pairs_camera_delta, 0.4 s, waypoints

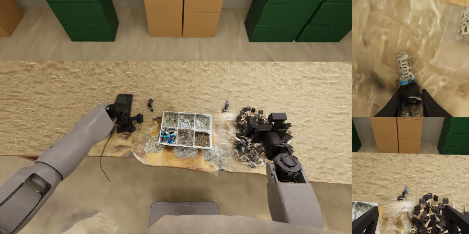R 318 9 661, 1 -67 74, 100 -1 -2, 75. L -241 65 943, 24 42 88, 14 88 -46, 26. Base. Head 0 63. Camera 884, 0 -45 -89

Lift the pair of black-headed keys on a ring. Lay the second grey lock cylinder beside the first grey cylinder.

R: position x=+0 y=+23 z=+36 rotation rx=-6.3 ry=-3.3 rz=-11.7 grip=-36 | L: position x=+11 y=-7 z=-16 rotation rx=+0.1 ry=+0.4 rz=+0.4 grip=+28 | base forward=+0 left=+0 turn_left=+0.0
